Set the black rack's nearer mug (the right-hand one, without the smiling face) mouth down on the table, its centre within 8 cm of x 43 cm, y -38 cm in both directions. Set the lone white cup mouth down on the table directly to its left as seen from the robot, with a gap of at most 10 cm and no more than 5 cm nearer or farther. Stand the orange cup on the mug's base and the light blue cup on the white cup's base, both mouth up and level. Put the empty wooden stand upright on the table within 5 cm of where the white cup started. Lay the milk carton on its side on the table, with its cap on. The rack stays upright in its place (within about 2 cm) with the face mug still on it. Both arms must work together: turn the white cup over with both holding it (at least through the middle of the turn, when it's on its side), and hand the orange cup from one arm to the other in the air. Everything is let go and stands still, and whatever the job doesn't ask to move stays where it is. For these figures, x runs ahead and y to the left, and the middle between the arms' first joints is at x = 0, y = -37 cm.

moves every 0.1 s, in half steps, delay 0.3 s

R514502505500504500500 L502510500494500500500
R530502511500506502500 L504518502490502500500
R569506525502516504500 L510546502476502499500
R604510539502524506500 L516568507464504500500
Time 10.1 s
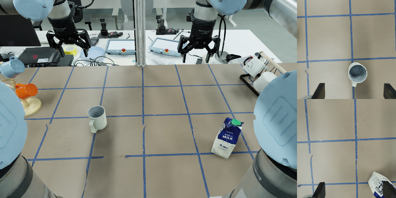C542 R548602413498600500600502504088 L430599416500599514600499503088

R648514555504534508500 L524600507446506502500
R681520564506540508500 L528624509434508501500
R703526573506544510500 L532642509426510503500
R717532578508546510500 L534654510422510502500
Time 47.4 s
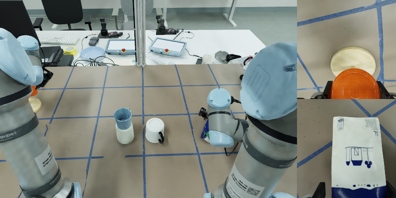C542 R583679403525589539585500447088 L352658429460591512483505402067

R461366482502490500500 L607428481500494496490
R439362481504484500500 L621422475498486492490
R403366480506472500500 L628422470493470482490
R371370480508460498500 L630422466489454471490
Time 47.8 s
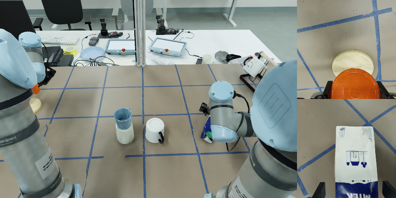C542 R582668402524589540585500448088 L359653428460591511484505401067

R345376479510452498500 L628426462484436463490
R327382478512446499500 L626428458480422459490
R317386478512444499500 L624432456474410461490
R311390477512442499500 L622436455468404462490
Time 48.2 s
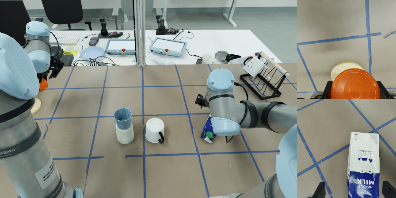C542 R569651399519587545591501459088 L375644425467594503498503400067

R305394477512442501500 L618442455461402468490
R303396475512442501500 L616446455455400474490
R301400475514444501500 L614450457451400482490
R299404475514444501500 L614452457447402488490
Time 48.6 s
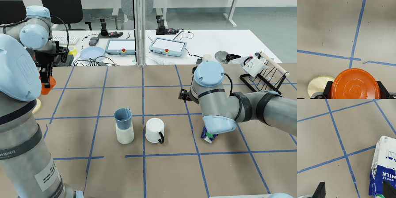C542 R550639397510585551598502479088 L388637420484598486529492405067

R297410475514446501500 L612456459442404493490
R295414475514446501500 L610458459438406497490
R293418475514448503500 L608462461434408505490
R291422474514450503500 L606464461430410509490
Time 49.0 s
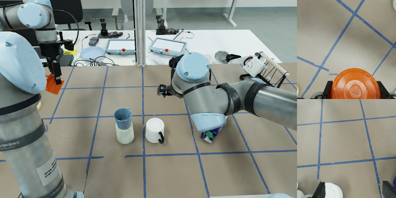C542 R523625394495582557600502505088 L403630415506592462567468433067

R291426474514452503500 L604468463427414515490
R289430474514452503500 L602472465423416519490
R287434474514454505500 L602474465421422522490
R287438474514456505500 L600476466419424526490
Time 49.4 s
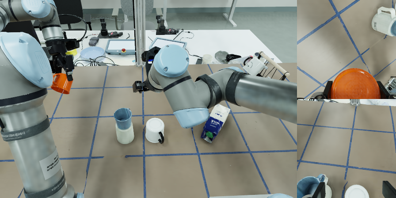C542 R502617392483579559597502524088 L415626410521581446584457468067

R299446475514460505500 L598478466417430530490
R311452475514464505500 L598482466414434534490
R347464479512472503500 L589484470416442534490
R381472485508478502500 L583488472420448532490
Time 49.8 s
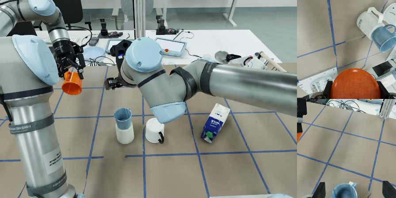C542 R474608389469575559590502544088 L428623405538561431591463517067

R420482488506486502500 L567490479437460527490
R452490494504492502500 L553494484449470522490
R474494497 L535496490467482515490
R486498499 L522498493480490509490
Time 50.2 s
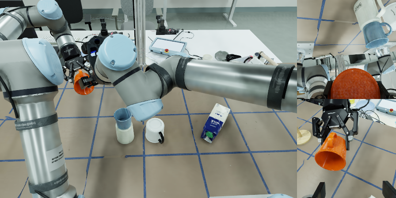C542 R456604386462572558584501554088 L438621402549542423587487548067

R494498500 L512500495490496506490
L506500496494498502490
L504502498
hold
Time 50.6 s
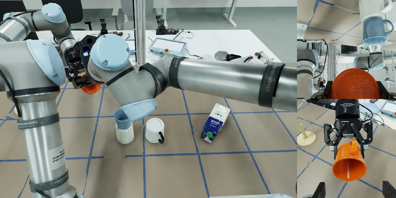C542 R453603386460571558583501556088 L442620401553535422583499556067

hold
hold
hold
hold
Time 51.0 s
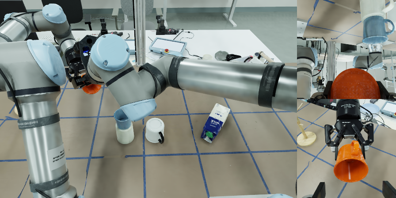C542 R453603386460571558583501556088 L443621400553533422583500556067

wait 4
R496508508
R489516514
R479536531500500498500
R470552547
R463564556
R459570562
R463566556
R468560551
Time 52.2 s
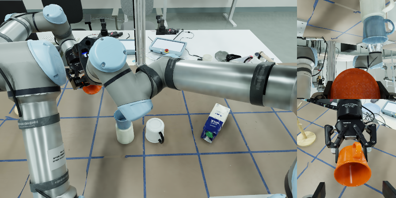C542 R450607390460571558583500556088 L443621401553534422583500556067

R476546539
R483534529
R489522520500500500493
R495512512500500500493
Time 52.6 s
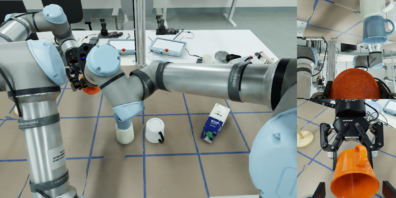C542 R445615396461571558583500556088 L443621401553534422583500556067

R498506506500500500490
R500502502
R502500500500500500493
R502498500500500500494
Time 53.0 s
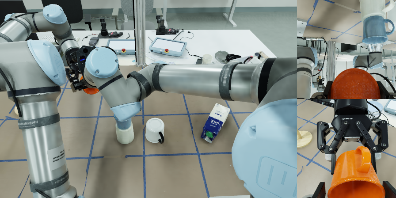C542 R444618398460571558583500556082 L443621401553534422583500556067

R502498500500500500460
R502498498500500500460
R502498498500500500460 L500498500500500500521
L500498500500500500521
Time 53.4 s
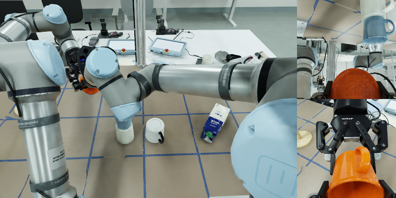C542 R444618399461571558583500556077 L443621400553534422583500556067

L500498500500500500521
L500498500500500500521
R506496490 L500500500500500500520
R511492484
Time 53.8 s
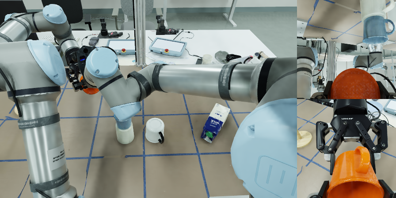C542 R444617399461571558583500556077 L443621400553534422583500556067

R526482463
R539474446
R561470433496498492490 L496490500
R577470425493498486490 L492478500
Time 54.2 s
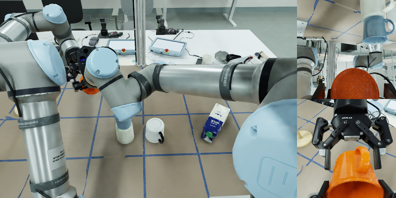C542 R445617398460571558583500556077 L443621401553534422583500556088

R601486439481496469490 L474452499502498502500
R620500453472494455490 L458428498504498504500
R641520472457490440490 L424408501511492513500
R657534489447488428490 L396394503517486521500
